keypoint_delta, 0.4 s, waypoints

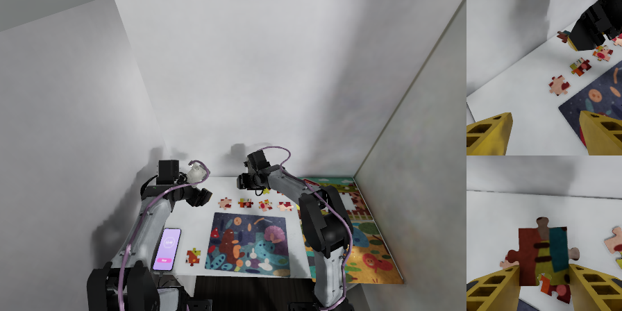R 36 730 549, -37 81 45, 93 31 20, 44. L -137 625 453, 42 69 59, 78 7 -63, 65. Camera 821, -2 71 71, 100 3 0

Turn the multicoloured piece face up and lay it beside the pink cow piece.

R481569515562530510550487519 L491502514442550480400564412
